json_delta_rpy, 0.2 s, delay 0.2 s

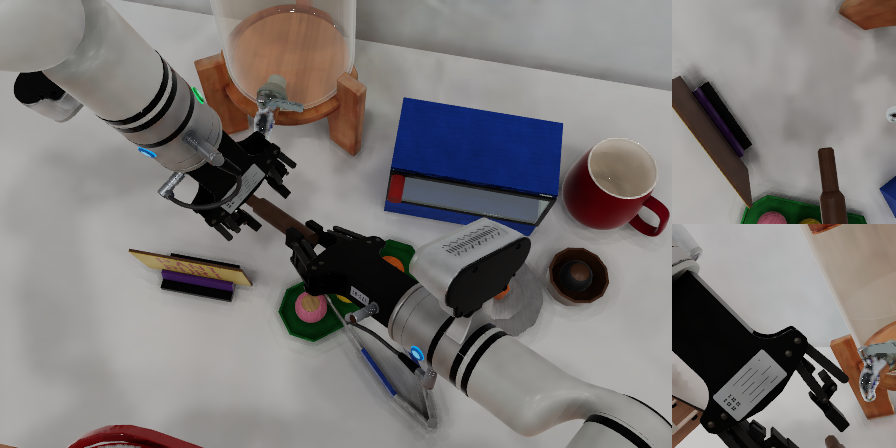R 349 30 157, 55 75 -37, 60 -66 -46, 18. L 371 75 180, 8 -31 -95, 79 -56 25, 36. Camera 115 -27 754, 39 5 -92, 12 -99 0

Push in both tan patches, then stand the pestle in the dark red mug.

{"right": {"position": {"x": 0.1, "y": -6.7, "z": 1.1}, "rotation": {"roll": -8.2, "pitch": 5.9, "yaw": -0.3}, "grip": 0.18}, "left": {"position": {"x": -14.4, "y": 13.3, "z": -8.2}, "rotation": {"roll": -4.7, "pitch": -8.4, "yaw": -13.9}}}
